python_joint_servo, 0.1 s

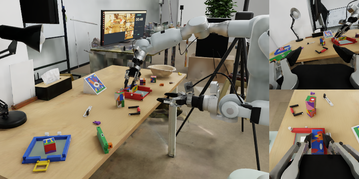R joints 27 79 -96 28 79 4 -68, 678 4 51, 0 71 -71, 100 0 0, 37. L joints 104 -85 -32 -132 2 0 -1, 413 217 115, 100 -2 -3, -3 -99 -10, 98. Camera 121 1120 484, 40 -86 -33, -91 -42 0
right.servo_j([0.466, 1.376, -1.679, 0.482, 1.374, 0.073, -1.195])
right.gripper.move(0.037)
left.servo_j([1.814, -1.486, -0.554, -2.304, 0.027, 0.006, -0.010])
left.gripper.move(0.098)

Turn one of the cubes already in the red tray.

right.servo_j([0.513, 1.356, -1.676, 0.529, 1.376, 0.045, -1.197])
right.gripper.move(0.027)
